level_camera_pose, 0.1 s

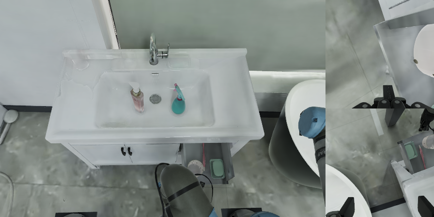R 541 735 268, 0 100 -1, -95 0 32, 87. L 224 1342 176, 17 88 44, 32 -47 82, 0. Camera 972, 1 89 46, 100 -1 0
R635684317500600499405500532087 L556835294517588544532453582000

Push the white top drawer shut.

R635684317500600499405500532088 L556836298516588544531453583000
